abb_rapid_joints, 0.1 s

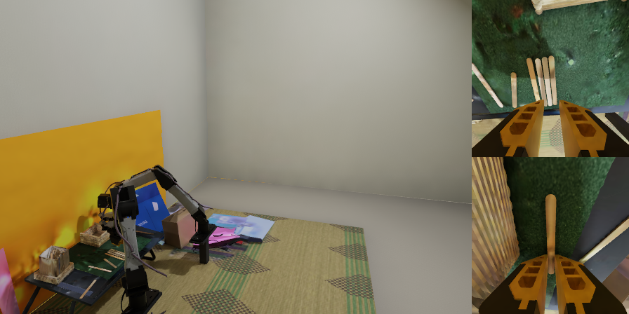R joints 26 129 106 -62 5 15, 418 -124 43, 12 -4 -99, 17 -98 6, 8. L joints -46 115 91 -59 -4 -40, 296 25 71, 14 -4 -99, -9 -100 3, 20. Camera -665 1167 855, 30 -92 -25, -95 -31 0
T_ROB_R: MoveAbsJ [25.5,128.9,106.3,-62.3,5.2,15.5], vmax, fine, tool0;
T_ROB_R: g_MoveTo 7.8;
T_ROB_L: MoveAbsJ [-46.0,115.3,90.8,-58.5,-4.0,-40.5], vmax, fine, tool0;
T_ROB_L: g_MoveTo 20.3;

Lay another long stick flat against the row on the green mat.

T_ROB_R: MoveAbsJ [26.0,125.8,107.0,-63.1,5.8,15.9], vmax, fine, tool0;
T_ROB_R: g_MoveTo 4.9;
T_ROB_L: MoveAbsJ [-44.5,110.5,86.0,-57.3,-3.5,-27.3], vmax, fine, tool0;
T_ROB_L: g_MoveTo 19.9;
